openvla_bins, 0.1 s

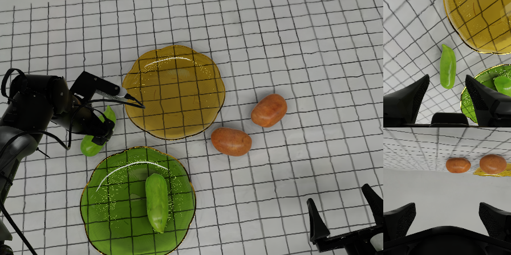R 274 131 596, -22 -83 52, -97 24 -2, 100. L -219 0 709, 5 24 97, 90 42 -15, 78. Camera 748, -1 -32 -95

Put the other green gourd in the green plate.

128 128 128 128 128 128 255 128 130 133 128 128 126 202
